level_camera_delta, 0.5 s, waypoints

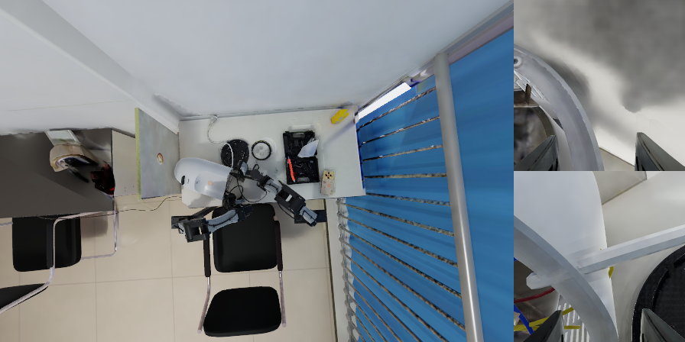R -163 1134 64, -96 18 23, 29 37 88, 44. L -214 1172 -89, -47 67 57, -27 51 -82, 44. Camera 1207, -1 100 5, 100 1 0

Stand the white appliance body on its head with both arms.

R486508504498500497501 L492495503503499503501
